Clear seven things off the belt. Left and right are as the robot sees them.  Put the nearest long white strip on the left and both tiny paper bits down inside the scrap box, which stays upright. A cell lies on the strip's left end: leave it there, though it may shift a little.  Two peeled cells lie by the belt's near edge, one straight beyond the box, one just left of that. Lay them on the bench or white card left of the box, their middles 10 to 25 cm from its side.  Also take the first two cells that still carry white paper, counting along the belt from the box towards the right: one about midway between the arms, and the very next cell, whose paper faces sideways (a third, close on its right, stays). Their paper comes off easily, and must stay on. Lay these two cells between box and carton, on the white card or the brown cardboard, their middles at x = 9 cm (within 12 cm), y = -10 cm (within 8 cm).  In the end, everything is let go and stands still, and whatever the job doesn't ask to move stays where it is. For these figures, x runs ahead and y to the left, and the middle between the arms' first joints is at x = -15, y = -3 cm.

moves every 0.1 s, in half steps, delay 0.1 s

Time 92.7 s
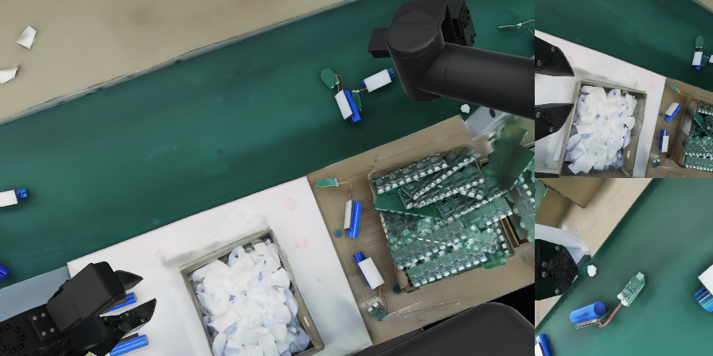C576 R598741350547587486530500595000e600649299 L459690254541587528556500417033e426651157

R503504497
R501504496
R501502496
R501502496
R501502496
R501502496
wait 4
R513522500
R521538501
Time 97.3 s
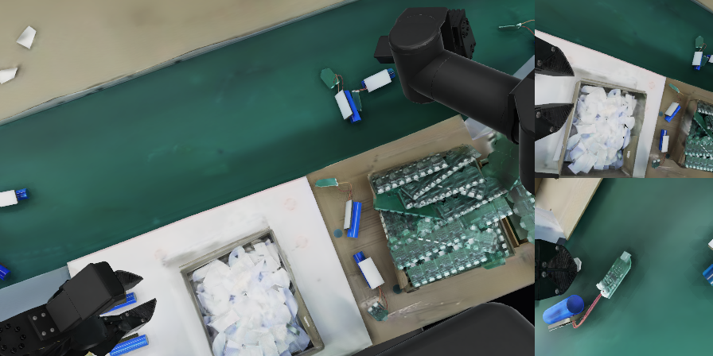C576 R603754353548586485532499595000e590658294 L459690254541587528556500417033e426651157

R477504507
R479504506
R485504501
R488504498
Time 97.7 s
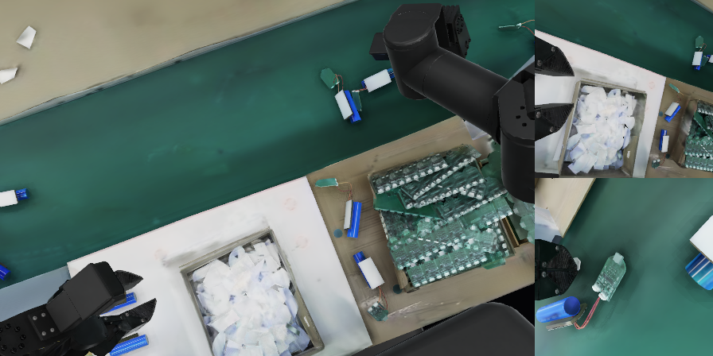C576 R601754354548586485532499595000e585659294 L459690254541587528556500417033e426651157

R488504498
R490504499
R490504497
R490504497
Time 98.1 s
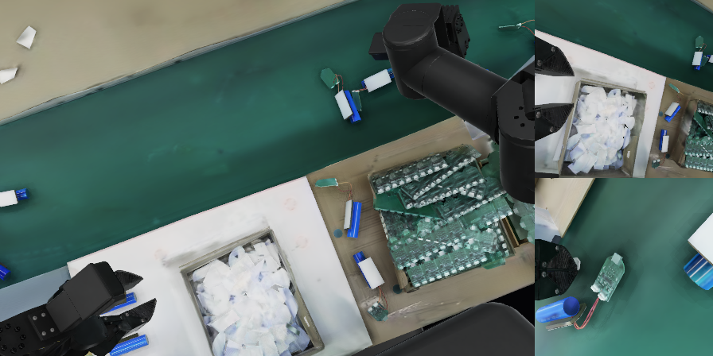C576 R601754354548586485532499595000e584659294 L459690254541587528556500417033e426651157

R490504497
R490504497
R490504497
R490504497
R490504497
R490504497
R490504497
R481504494
R473504491
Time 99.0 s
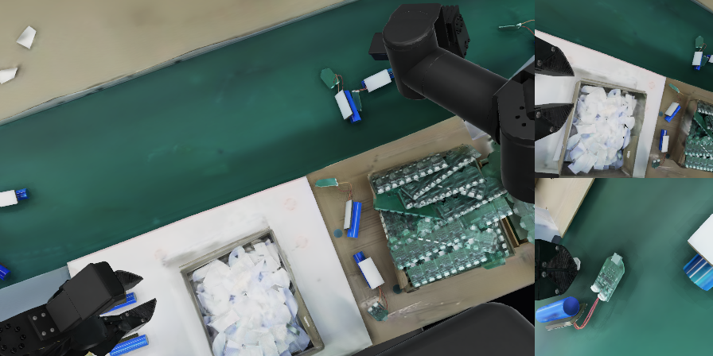C576 R600754354548586485532499595000e585659294 L459690254541587528556500417033e426651157

R473504491
R475504492
R475504492
R475504492
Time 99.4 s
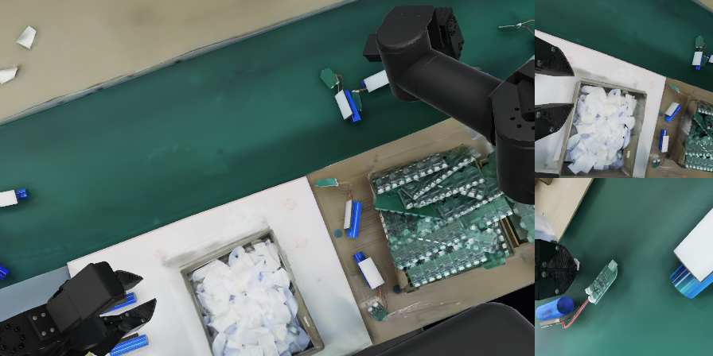C576 R598754354548586486531498595000e583659293 L459690254541587528556500417033e426651157

R478504491
R480504491
R480504491
R484504493
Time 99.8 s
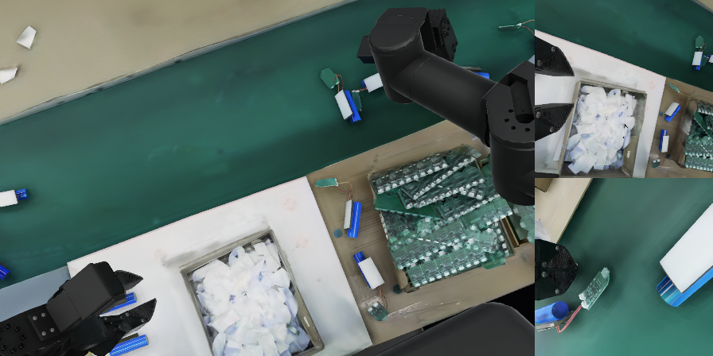C576 R595754353548587486531498595000e582659293 L459690254541587528556500417033e426651157

R489504494
R491504495
R491504495
R491504495
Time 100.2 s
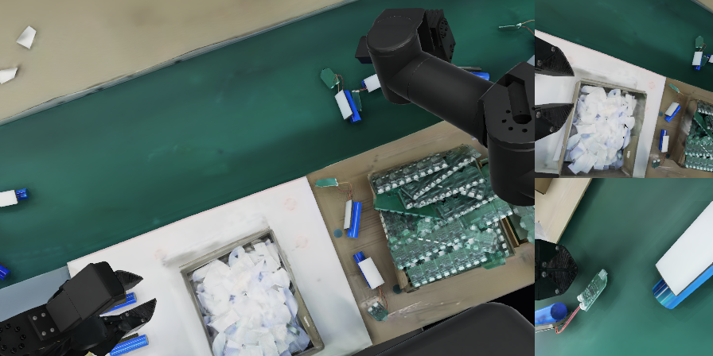C576 R594754353548587486531498595000e581659293 L459690254541587528556500417033e426651157

R493504496
hold
hold
R489486501
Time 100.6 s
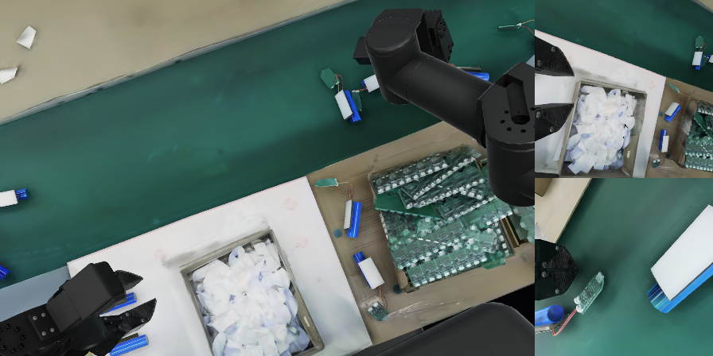C576 R593755352548587485531499595000e581659293 L459690254541587528556500417033e426651157

R482470503
R483460513503508503514
R490460518508518507508
R495464515509528511514
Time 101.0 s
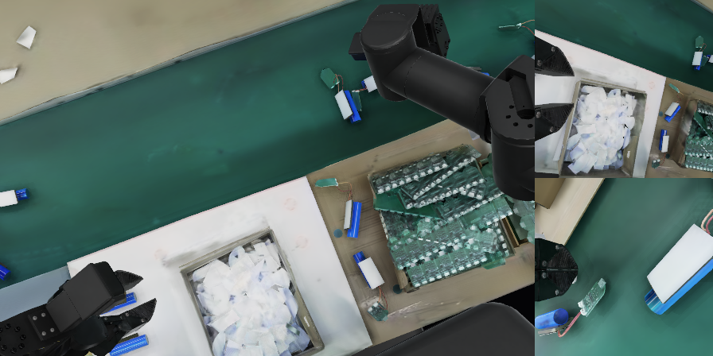C576 R590751352545588483535500594004e582656294 L459690254541587528556500417033e426651157

R500466513510532514509
R511468510512534514517
R516470507512532514513
R516476507510528514515
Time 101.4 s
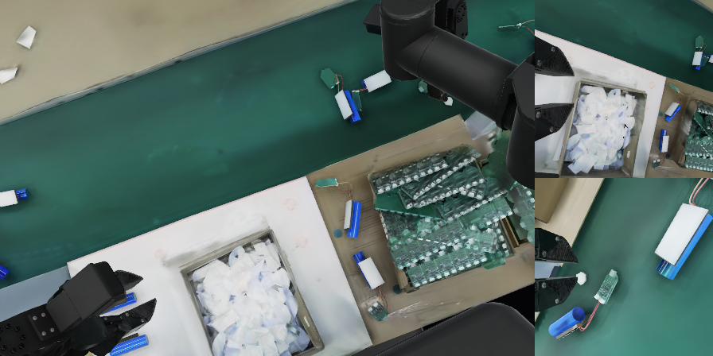C576 R590745352532593480555499584020e587653297 L459690254541587528556500417033e426651157

R515480507509524511510
R510488503504512506506
R505494504
R503498503
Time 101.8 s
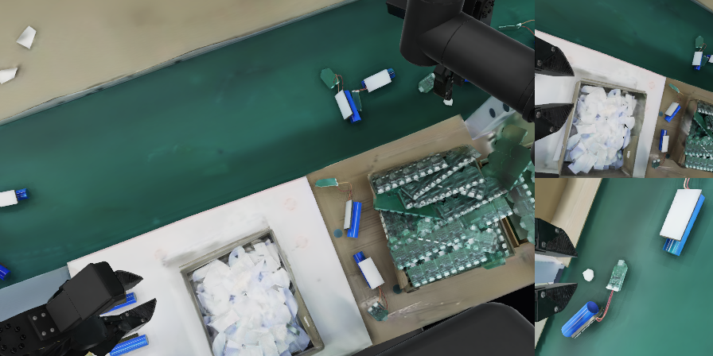C576 R592742352523595480565500576032e594651298 L459690254541587528556500417033e426651157

R503498503
R503496503
R503496505
R503496505
R503496503
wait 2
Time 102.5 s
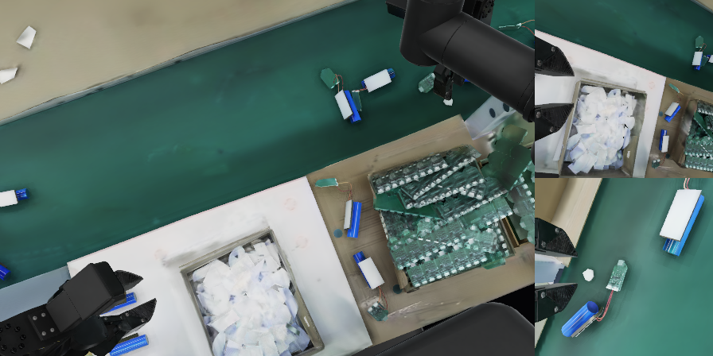C576 R592742353523595480565500576032e594651298 L459690254541587528556500417033e426651157

hold
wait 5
R507522498
R512540496
R510544489
